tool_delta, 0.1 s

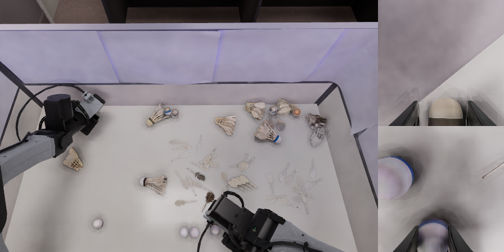R 133 748 20, -5 100 2, 57 1 82, 25. L -338 743 410, 8 66 75, 76 45 -48, 40. Camera 763, 0 90 43, 100 0 0

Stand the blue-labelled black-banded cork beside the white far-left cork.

R500500500500500500497 L496502501500499499499
